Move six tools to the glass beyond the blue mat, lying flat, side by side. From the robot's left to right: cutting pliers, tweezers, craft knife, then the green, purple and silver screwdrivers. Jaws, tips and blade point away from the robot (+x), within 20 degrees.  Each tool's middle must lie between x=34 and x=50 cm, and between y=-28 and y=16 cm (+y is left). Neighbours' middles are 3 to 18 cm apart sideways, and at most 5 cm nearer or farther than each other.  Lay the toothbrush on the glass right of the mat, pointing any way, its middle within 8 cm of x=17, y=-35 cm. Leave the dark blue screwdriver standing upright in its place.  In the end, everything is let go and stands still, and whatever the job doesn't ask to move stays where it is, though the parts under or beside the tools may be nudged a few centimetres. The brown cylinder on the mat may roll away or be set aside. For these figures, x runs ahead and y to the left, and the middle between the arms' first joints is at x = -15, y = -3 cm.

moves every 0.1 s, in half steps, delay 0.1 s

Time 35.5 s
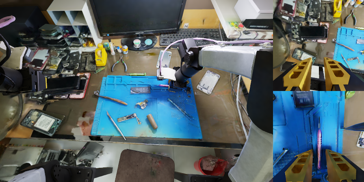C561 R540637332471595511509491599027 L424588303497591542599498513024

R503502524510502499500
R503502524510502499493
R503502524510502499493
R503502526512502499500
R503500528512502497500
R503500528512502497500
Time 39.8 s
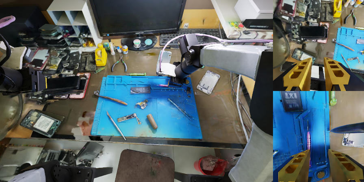C561 R540633338471593521509480598039 L424588303497591542599498513024

R503498488
R503498488
R503498488496500500510
R505498488496500500510
R505504486494500498506
R505508486494500498500
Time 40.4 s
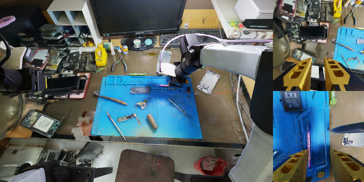C561 R540633338471593521509480598048 L424588303497591542599498513024

R505512484492500498500
R503514484492500498500
R503514484490500499500
R503514484490500499500
R503514484490500499490
R503516482490500499490
R503518480490500499487
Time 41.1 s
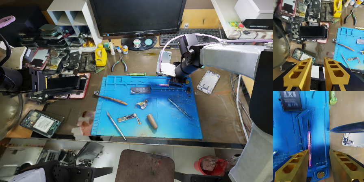C561 R540634338471593521509481598039 L424588303497591542599498513024

R503518482490500499493
R503518482490500499490
R503518482490500497493
R503520482490500497490
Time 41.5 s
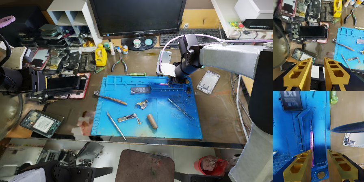C561 R540634338471593521509481598027 L424588303497591542599498513025

R503518482490500499493
R503518480490500499500
R505518482490500497500
R503518482490500499500
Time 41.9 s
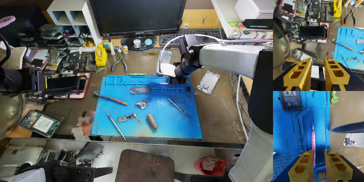C561 R540634338471594520509482598021 L424588303497591542599498513025

R503518480490500499500
R503518480490500499500
R503518480490500499500
R503516480490500499500
R503518480490500499500
R505516482490500497500
R505516482490500497500
R503516482492500500500
R503516482492500500500
R503516482492500500500
R503516480492500500512
R505516482492500500512
